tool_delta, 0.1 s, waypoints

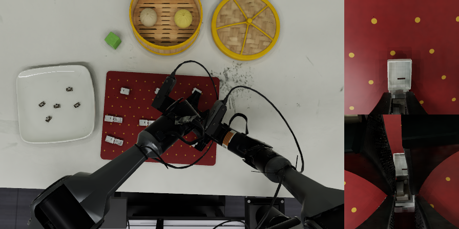R 66 679 22, -70 58 43, 52 0 85, 15. L 43 666 34, 9 99 7, 51 -10 85, 10. Camera 696, 1 100 5, 100 -1 0

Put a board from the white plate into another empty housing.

R501499500500500500492 L500500503500500500490
